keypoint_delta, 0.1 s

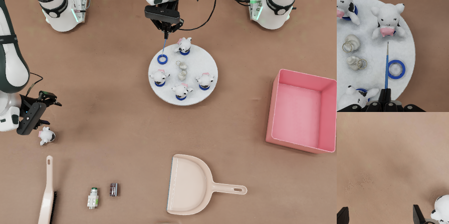R -469 900 317, 33 93 13, -57 31 -76, 84. L -27 835 629, -6 97 -22, -97 0 26, 3. Camera 1047, -2 94 34, 100 2 0

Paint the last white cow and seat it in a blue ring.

R459521473500496511533493480 L449512501519501496512501509
